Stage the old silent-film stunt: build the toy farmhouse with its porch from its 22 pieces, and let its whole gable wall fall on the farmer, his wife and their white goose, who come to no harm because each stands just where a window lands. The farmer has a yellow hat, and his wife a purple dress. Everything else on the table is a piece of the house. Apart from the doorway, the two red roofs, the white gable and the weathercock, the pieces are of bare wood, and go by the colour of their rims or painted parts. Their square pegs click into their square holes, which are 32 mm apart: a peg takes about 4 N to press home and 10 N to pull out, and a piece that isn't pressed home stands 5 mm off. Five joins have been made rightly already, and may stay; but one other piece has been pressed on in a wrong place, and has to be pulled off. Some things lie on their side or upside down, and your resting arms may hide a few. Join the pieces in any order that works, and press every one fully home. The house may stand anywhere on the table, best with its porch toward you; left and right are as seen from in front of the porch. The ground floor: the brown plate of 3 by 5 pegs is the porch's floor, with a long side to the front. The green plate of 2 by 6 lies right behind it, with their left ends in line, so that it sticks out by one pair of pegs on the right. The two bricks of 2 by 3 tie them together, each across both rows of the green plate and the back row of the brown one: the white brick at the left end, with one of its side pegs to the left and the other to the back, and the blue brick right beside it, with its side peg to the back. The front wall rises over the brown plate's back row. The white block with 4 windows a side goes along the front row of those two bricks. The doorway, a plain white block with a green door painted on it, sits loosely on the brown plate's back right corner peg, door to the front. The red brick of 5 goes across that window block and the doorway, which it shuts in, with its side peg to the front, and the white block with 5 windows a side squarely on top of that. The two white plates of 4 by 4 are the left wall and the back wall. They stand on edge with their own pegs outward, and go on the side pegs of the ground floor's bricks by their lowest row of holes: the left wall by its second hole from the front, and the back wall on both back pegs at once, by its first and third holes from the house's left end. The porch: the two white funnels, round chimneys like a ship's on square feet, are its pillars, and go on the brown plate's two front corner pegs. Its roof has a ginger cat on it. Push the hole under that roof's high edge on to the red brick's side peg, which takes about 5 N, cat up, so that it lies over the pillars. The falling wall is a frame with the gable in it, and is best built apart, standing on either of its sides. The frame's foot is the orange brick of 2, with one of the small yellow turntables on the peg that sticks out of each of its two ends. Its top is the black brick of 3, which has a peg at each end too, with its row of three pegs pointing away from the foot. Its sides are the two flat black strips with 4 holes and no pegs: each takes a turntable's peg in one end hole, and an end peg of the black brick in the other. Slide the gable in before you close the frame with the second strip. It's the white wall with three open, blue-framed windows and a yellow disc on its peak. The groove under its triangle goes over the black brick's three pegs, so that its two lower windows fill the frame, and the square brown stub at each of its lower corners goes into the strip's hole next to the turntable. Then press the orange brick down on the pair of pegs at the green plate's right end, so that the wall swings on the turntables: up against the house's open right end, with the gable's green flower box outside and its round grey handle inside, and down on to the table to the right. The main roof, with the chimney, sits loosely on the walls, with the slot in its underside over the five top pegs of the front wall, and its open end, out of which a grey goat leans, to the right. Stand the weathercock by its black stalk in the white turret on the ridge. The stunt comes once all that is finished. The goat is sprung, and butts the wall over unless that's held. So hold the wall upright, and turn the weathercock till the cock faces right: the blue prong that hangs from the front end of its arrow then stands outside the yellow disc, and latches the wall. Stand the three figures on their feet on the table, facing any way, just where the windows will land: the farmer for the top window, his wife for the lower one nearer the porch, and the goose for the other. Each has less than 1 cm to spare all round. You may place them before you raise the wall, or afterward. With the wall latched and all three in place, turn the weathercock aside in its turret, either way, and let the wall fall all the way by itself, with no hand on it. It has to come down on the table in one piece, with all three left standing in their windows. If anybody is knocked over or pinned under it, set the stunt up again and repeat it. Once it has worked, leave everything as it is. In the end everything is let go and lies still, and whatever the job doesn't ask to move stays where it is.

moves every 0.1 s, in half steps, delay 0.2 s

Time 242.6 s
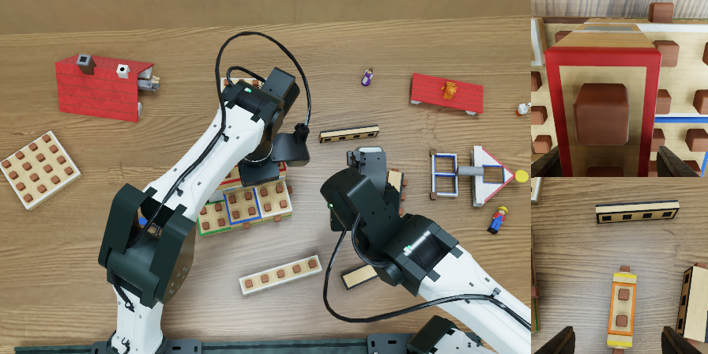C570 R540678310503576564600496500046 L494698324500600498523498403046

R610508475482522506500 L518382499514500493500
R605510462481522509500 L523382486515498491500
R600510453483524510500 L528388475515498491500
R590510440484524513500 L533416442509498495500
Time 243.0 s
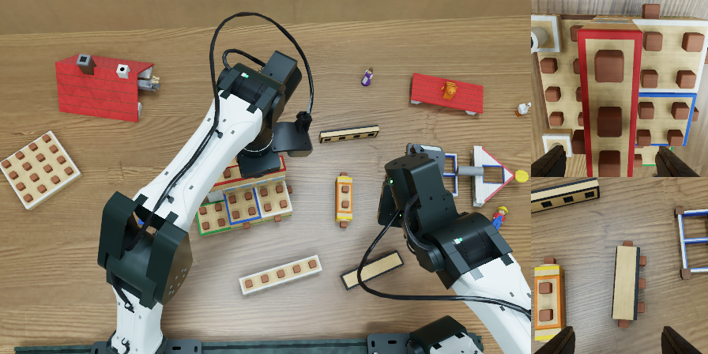C570 R562678307514582555598495482046 L495686323500600499524499403046

R582510434485524515500 L535440421503496497500
R563508437489520517500 L541458402504494495505
R547508444493516517500 L543474392505492493505
R526510459495508513500 L539490391505490493500
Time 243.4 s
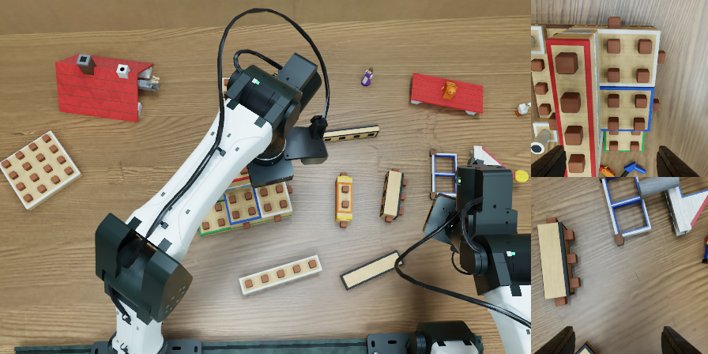C570 R580678297521587544593497463046 L500677314501600499524499403047

R512510470495504511500 L535500395505488493500
R504514491494502508500 L523524403504488495500
R501520503493502506500 L517540412504488495500
R498516504493500506500 L508560423502488496500
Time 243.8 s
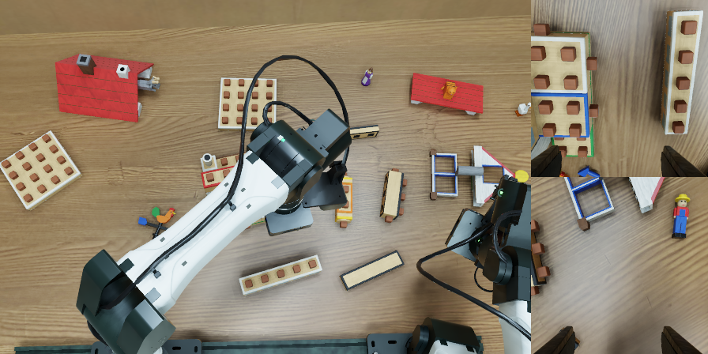C570 R587679290521589540589499454046 L506679296502600500524499403050

R498514504496500505500 L503574432502488496500
R497508503 L497576445501490498500
R497506503 L493570449501492498500
R497506503 L496550464503494497500
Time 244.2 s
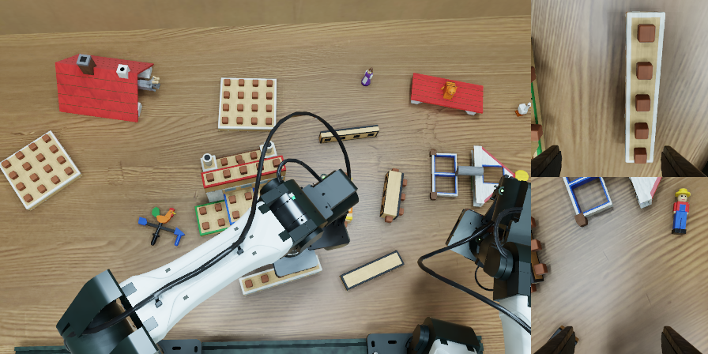C570 R587680290521590538589499454046 L508693283502600500528499404050

R497506503 L496534472503496497500
R498506504 L500526485503496499500
R497506503 L497526492498498504500
R497506503 L497514501
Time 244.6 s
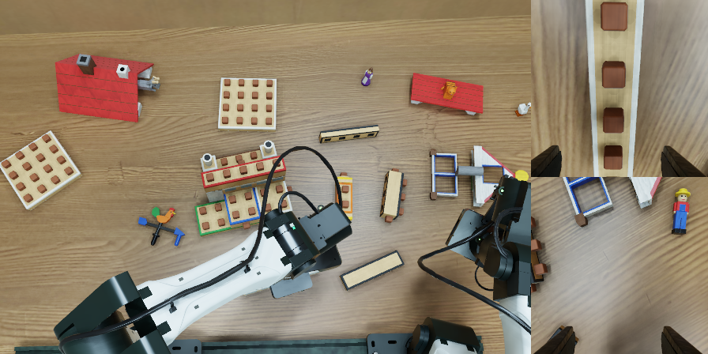C570 R587680290521590538589499454046 L507704277501600499530499405050

R497506503 L495510507
R497506503 L498504506
R498506504 L500502504
R498506504 L500502504
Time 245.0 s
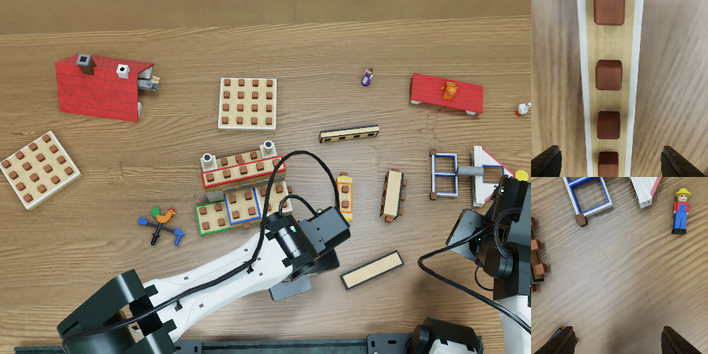C570 R587680290521590538589499454046 L506706276500600498531499405050

R497506503 L500502504
R497506503 L500502504
R497506503 L500502504
R497506503 L500502504
R497506503 L500502504
R497506503
R497504501
hold
